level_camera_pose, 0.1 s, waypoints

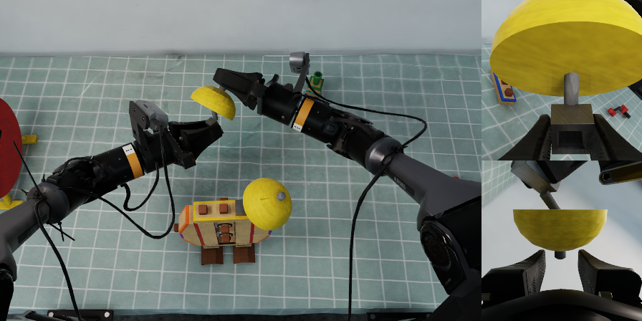R -27 584 403, -90 -5 44, -16 -89 -42, 36. L -54 636 336, 86 17 48, 48 -56 -67, 22. Camera 852, 0 92 40, 100 0 0
R493646351410495544484411458036 L487659334586517548548444433022

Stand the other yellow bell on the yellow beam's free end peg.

R493647350410496543484411457036 L487657334586514549548445432000
